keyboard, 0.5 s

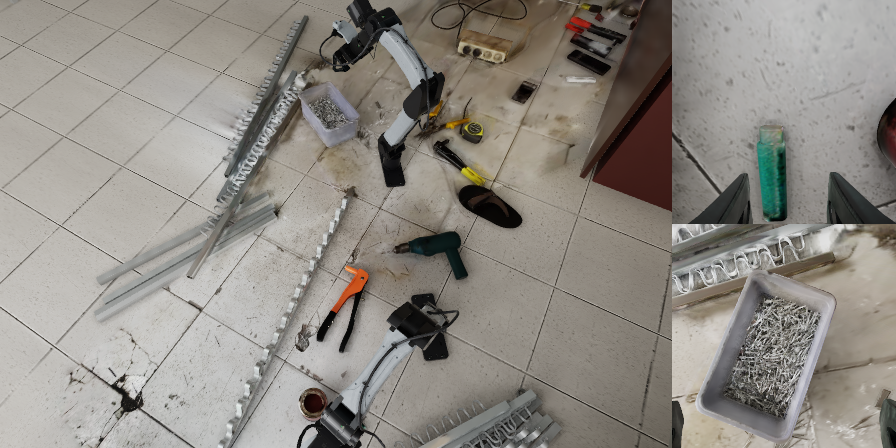R 30 964 1251, -45 82 35, 62 1 78, 97. L 1 1212 137, -5 100 -1, -58 -2 81, 39. Camera 1282, 0 85 53, 100 0 0

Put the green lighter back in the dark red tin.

L> d1 f2 s1 x2
